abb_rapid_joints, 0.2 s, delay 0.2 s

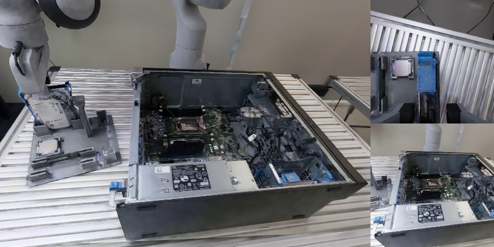R joints -21 13 -11 -135 5 148 62, 435 -275 160, 0 0 -100, -80 -60 -1, 32. Camera 765 150 477, -71 -11 -69, -26 96 11
MoveAbsJ [-21.3,13.3,-10.7,-134.7,4.9,147.7,62.3], vmax, fine, tool0;
g_MoveTo 32.1;

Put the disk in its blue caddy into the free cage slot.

MoveAbsJ [-21.4,15.1,-10.4,-133.8,5.5,148.6,62.0], vmax, fine, tool0;
g_MoveTo 37.0;
